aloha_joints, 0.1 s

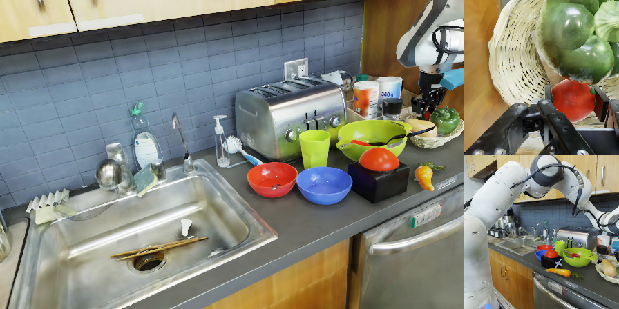R joints -20 42 -17 -90 14 139 -41, 606 -416 56, 10 -10 -99, 3 99 -10, 44. Camera -25 587 481, 83 -36 -43, -45 -89 -12
[-0.345, 0.737, -0.299, -1.573, 0.236, 2.425, -0.709, 0.51]

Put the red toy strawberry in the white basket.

[-0.343, 0.734, -0.300, -1.574, 0.235, 2.423, -0.708, 0.05]
